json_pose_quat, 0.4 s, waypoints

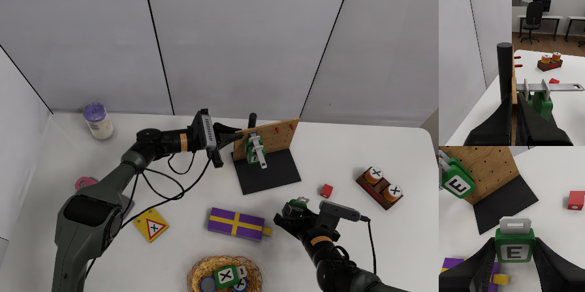R 344 -165 100, 75 18 -63, -9 -92 -38, 44. L 521 -12 161, 29 -94 -20, -96 -29 0, 5. Camera 76 8 942, 46 3 -89, 5 -100 -1
{"right": {"position": [0.344, -0.165, 0.100], "rotation": [0.158, -0.894, 0.122, -0.400], "gripper": 0.044}, "left": {"position": [0.521, -0.012, 0.161], "rotation": [0.377, 0.622, -0.461, 0.509], "gripper": 0.005}}

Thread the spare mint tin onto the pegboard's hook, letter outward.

{"right": {"position": [0.383, -0.101, 0.121], "rotation": [0.102, -0.833, -0.074, -0.539], "gripper": 0.000}, "left": {"gripper": 0.000}}
